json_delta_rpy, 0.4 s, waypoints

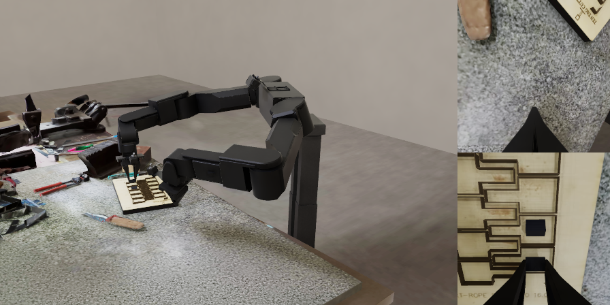R 670 -65 45, -4 18 -98, 97 23 0, 20. L 506 271 98, 5 -32 -95, -59 -77 23, 0. Base. Camera 505 1672 775, -11 -93 -34, -99 12 0

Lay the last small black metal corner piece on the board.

{"right": {"position": {"x": 4.9, "y": -5.7, "z": -10.2}, "rotation": {"roll": -0.5, "pitch": 0.0, "yaw": -1.2}, "grip": 0.00}, "left": {"position": {"x": 0.0, "y": 0.0, "z": -0.1}, "rotation": {"roll": 0.1, "pitch": 0.0, "yaw": 0.0}}}
